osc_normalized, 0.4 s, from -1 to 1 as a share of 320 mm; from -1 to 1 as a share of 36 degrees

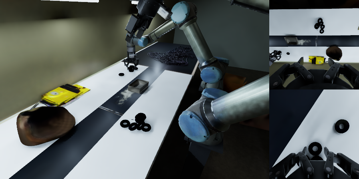R 700 -258 25, 0 0 -100, 82 57 0, 64. L 367 313 420, 47 -2 -88, 1 100 -2, 87. Camera 67 858 536, 41 -76 -50, -88 -47 0

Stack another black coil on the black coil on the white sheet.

[-0.001, 0.001, -0.021, 0.000, 0.000, 0.000, -0.35, 0.000, 0.000, 0.000, 0.000, 0.000, 0.000, -0.99]
